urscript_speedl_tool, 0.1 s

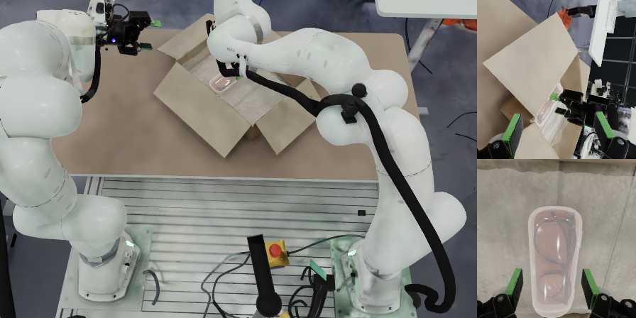R -24 1065 845, 0 100 1, 70 0 -72, 74. L -255 941 884, 80 49 36, 45 -87 20, 87. Camera 1111, 0 90 44, 100 0 0

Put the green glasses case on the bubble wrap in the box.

speedl(in_tool([0.008, 0.012, -0.216, 0.00, 0.00, 0.00]), a=5) # right
rq_move(38) # right
speedl(in_tool([0.000, 0.000, 0.000, 0.00, 0.00, 0.00]), a=5) # left
rq_move(0) # left
